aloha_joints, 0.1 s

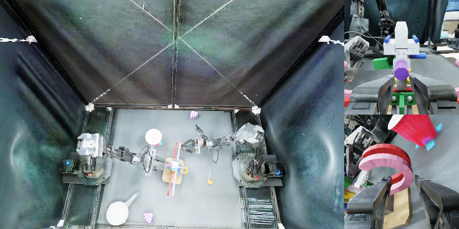R joints -36 22 54 -41 -69 59, 118 -55 79, -7 98 -18, 66 -9 -75, 32. L joints 8 14 58 17 -73 -4, -2 28 134, -16 -99 -2, -99 16 0, 19. Camera -219 16 1240, 44 -1 -90, 1 -100 1
[0.137, 0.242, 1.005, 0.302, -1.268, -0.071, 0.32, -0.621, 0.385, 0.937, -0.718, -1.208, 1.024, 0.53]

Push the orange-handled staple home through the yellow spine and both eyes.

[0.137, 0.242, 1.005, 0.302, -1.268, -0.071, 0.14, -0.672, 0.364, 0.987, -0.753, -1.228, 1.011, 0.55]
